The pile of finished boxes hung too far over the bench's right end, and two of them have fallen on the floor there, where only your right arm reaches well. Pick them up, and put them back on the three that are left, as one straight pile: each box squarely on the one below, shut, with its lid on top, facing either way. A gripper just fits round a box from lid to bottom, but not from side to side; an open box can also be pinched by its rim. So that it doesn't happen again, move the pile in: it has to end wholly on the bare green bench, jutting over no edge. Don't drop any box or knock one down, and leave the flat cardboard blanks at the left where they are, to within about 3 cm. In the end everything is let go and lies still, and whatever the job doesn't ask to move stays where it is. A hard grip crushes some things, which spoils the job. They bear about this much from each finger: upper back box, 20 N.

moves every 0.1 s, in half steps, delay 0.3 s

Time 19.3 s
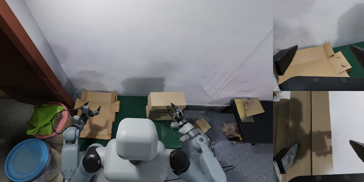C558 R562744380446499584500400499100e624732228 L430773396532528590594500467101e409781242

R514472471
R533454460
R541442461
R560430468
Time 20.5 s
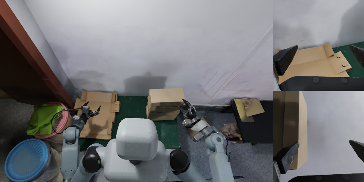C558 R577726373446499584500400498100e616731219 L430773396532528590594500467101e409781242

R577528515502512494500e504480500
R612546519501516492500e506472502
R631564511501518488500e508464503
R644584498499518484500e508458505
R647598482495516482500e511454507
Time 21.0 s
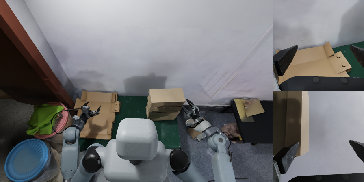C558 R589730375452499587495400496100e616728219 L430773396532528590594500467101e409781242

R644610464491512481500e511452509
R633618445489508479500e511454511
R617618428485504479500e511456513
R601612417481500483500e509458513
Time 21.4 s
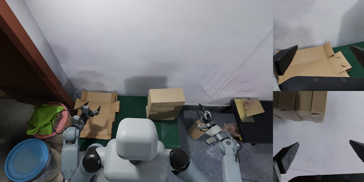C558 R620750370461507592479402498100e618718221 L430773396532528590594500467101e409781242

R582596414481498487500e509464513
R565582419483498489500e509470513
R546560435485498493500e507478510
R527536460490498497500e505488508
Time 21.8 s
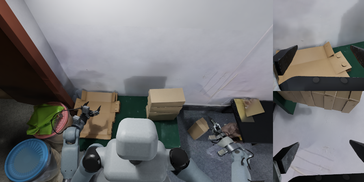C558 R637768356461520590468406507100e620712223 L430773396532528590594500467101e409781242

R511516485e504496504
R502506498
R498504500
hold
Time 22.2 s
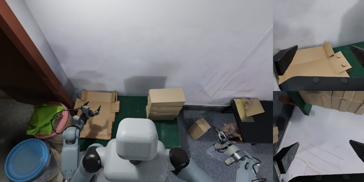C558 R643776347461527588465407513100e620708224 L430773396532528590594500467101e409781242

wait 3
R502504500e500504500
R512516499502502496500e502514500
R524534498503504492500e504528500
R534554498503504488500e508544501
R542570499505506484500e510556505
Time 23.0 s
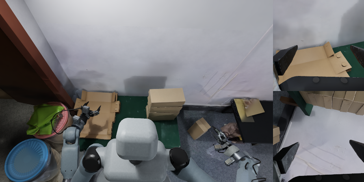C558 R645779347462528588463408513100e621711225 L430773396532528590594500467101e409781242

R546584501507506482500e513568511
R542598503505502480500e515576517
R537608510504500476500e518582527
R531616516504498474500e518584535
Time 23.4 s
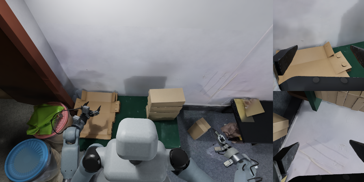C558 R652795346468530590451413512100e623722227 L430773396532528590594500467101e409781242

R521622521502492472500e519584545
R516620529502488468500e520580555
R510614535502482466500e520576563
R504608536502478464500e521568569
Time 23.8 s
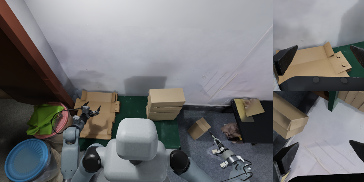C558 R657816348471534589436424508100e626736233 L430773396532528590594500467101e409781242

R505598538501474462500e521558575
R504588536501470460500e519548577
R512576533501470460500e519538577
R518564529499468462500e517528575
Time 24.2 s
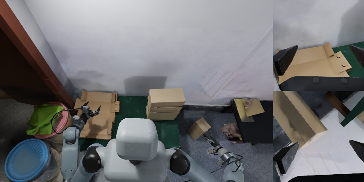C558 R657839354466542584417444495100e631749246 L430773396532528590594500467101e409781242

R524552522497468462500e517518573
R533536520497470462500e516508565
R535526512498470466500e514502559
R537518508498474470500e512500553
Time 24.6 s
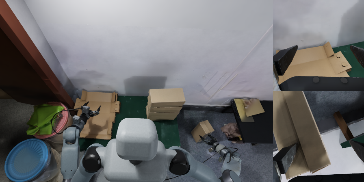C558 R660853359461553575408470473100e634756260 L430773396532528590594500467101e409781242

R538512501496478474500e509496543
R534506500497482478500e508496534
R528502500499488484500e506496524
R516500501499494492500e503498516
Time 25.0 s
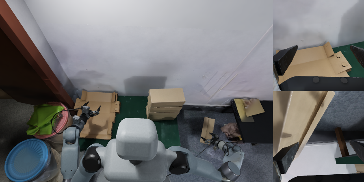C558 R666858360459564565411489455100e637756271 L430773396532528590594500467101e409781242

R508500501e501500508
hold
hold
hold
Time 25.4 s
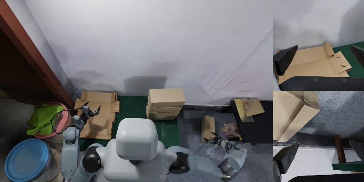C558 R670859359460568562413495450100e637755275 L430773396532528590594500467101e409781242

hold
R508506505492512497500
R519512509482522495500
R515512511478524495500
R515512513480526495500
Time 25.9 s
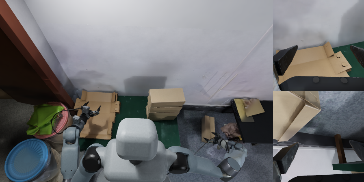C558 R672859360464570562411495454100e638753274 L430773396532528590594500467101e409781242

R513512513480524495500
R513512513478524495500
R515510515480526495500
R515510517480526495500
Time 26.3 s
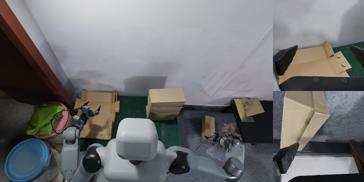C558 R677862362479581555404493474100e640747273 L430773396532528590594500467101e409781242

R515512517480526497500
R517508521482526495500
R515510519482524495500
R509508517486518497500
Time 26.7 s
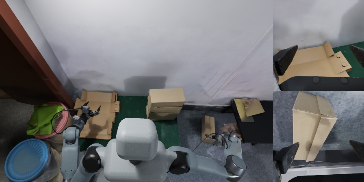C558 R682865364492590544400494495100e641745274 L430773396532528590594500467101e409781242

R509506517490516499500
R507504510494510498500
R505504508496508498500
R506506504492508499500
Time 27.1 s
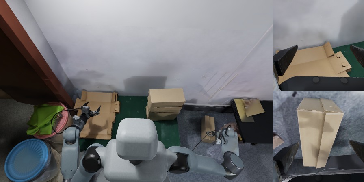C558 R685867366501594533401498511100e640749278 L430773396532528590594500467101e409781242

R504506506492508499500
R507502510494510498500e501500520
R507504508494510498500e501498522
R508504503494508498500
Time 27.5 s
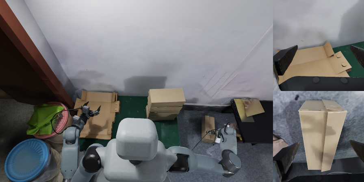C558 R687868367504596528401499516100e640751281 L430773396532528590594500467101e409781242

R506502504
hold
hold
hold
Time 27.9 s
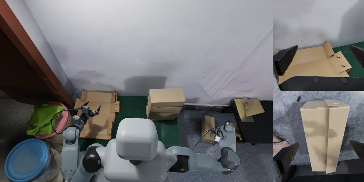C558 R688869368506597525402501521100e639752284 L430773396532528590594500467101e409781242

hold
R496518500498500498500
R496532500
R494542498500502498500
R500540500
R502540500
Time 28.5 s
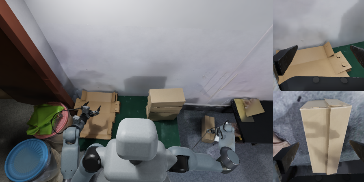C558 R687872368507597524402502521100e638754285 L430773396532528590594500467101e409781242

R502538500e492514527
R504522500e497502518
R504508498498500498494
R502500502500500500494
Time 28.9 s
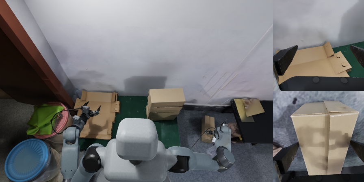C558 R687881368508597524403502522100e636759288 L430773396532528590594500467101e409781242

R500500500500500500488
R502500500500500500488
R500500500500500500488
R498500500500500500488
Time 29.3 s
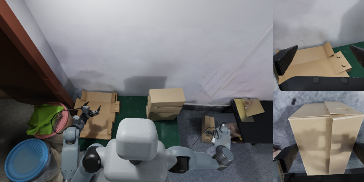C558 R688881368508597523403503522093e636759289 L430773396532528590594500467101e409781242

R498500500500500500494
R498500500500500500494
R500488500500500500494
R500476500500500500504
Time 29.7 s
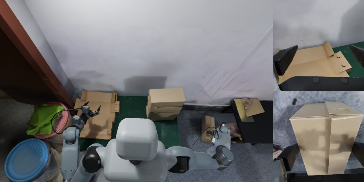C558 R688881368509597523403503522091e636759289 L430773396532528590594500467101e409781242

R504462502
R502454502
R500470502
R502490502e506484500
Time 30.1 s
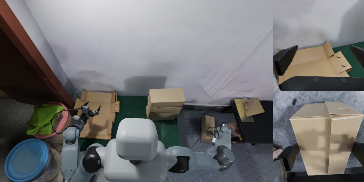C558 R687878368508597523403503522091e637757288 L430773396532528590594500467101e409781242

Re504490504
R506498500
R508496499
R506496500
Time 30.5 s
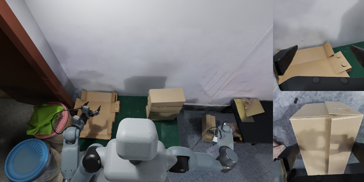C558 R687874368508597523402503522091e639753286 L430773396532528590594500467101e409781242

R504498498
hold
hold
hold
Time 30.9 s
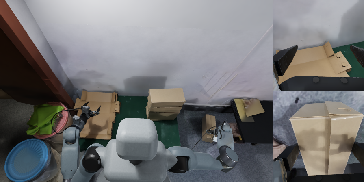C558 R688874368509597523403503522091e639753286 L430773396532528590594500467101e409781242

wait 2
R492500505500516500500
R482502507500532500500
R469504512502536502500
R467506512502538502500
R471504512502538502500e496508500
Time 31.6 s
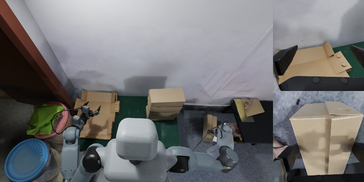C558 R688874368512597522406504534091e639754285 L430773396532528590594500467101e409781242

R469502514502536502500e498502506
R476502508498534500500
R473502514500538502500
R471502516502538502500
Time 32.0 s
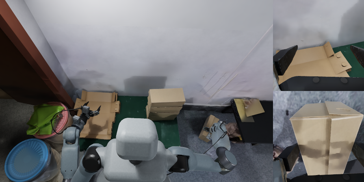C558 R682875369518597518420503560091e637758284 L430773396532528590594500467101e409781242

R473500516502538500500e495512514
R473502514502538500500e495508518
R475502514500536500500
R473502514500536500500
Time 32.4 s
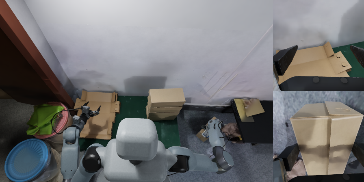C558 R678875371522597513441503581091e635762285 L430773396532528590594500467101e409781242

R471502518502538502500
R473500518502538502500
R475500518502538500500
R475502516502540500500
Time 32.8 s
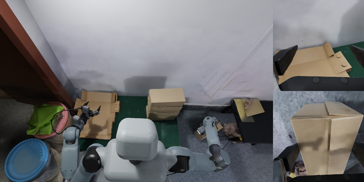C558 R673876373525597505465504594091e632766289 L430773396532528590594500467101e409781242

R475502516502540502500
R475502514502538502500
R477502514502538500500
R475502514502540502500
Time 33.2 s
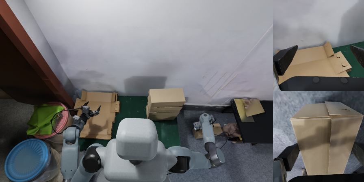C558 R668876374526597498493504600091e628772293 L430773396532528590594500467101e409781242

R475502516502540502500e484508535
R477502514500540500500e488504537
R479502511500538500500
R475504514500538502500
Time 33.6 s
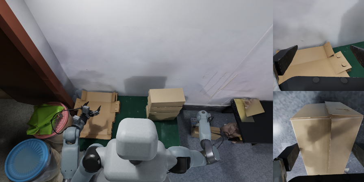C558 R664876376524597492523502597091e623776299 L430773396532528590594500467101e409781242

R477504512500538500500
R477502514500538500500
R475502512500538500500
R479502511502540500500e488498531
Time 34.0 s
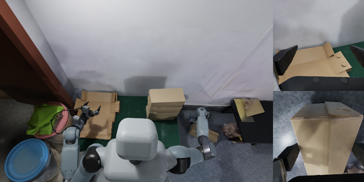C558 R659877378521597485549503587091e620778306 L430773396532528590594500467101e409781242

R477502512502540502500e490496531
R481502509500538500500
R475504512500538500500
R477504512500536500500
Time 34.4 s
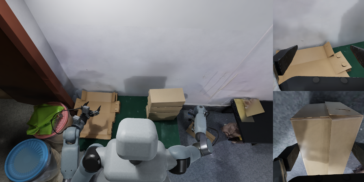C558 R655877379516597480572502569091e617779312 L430773396532528590594500467101e409781242

R481502509500530500500
R485502509500524502500
R479510509502516506500
R492510503502506502500
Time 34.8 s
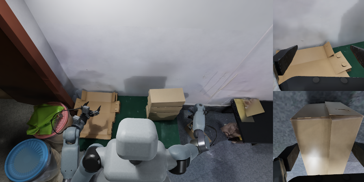C558 R652877381513596476587501549091e612780317 L430773396532528590594500467101e409781242

R500510502
R498512500
R498512498
R498508502e483506511
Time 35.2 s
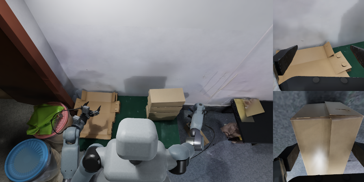C558 R650880382509597476590502543091e606783320 L430773396532528590594500467101e409781242

R496504502e483506511
R490502505
hold
hold
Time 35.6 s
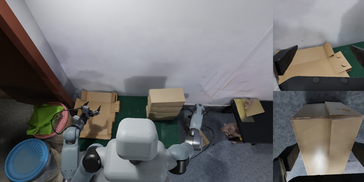C558 R650881381509597476590502543091e605784321 L430773396532528590594500467101e409781242

hold
R498500502500500500514
R498500502500500500511
R500500500500500500509
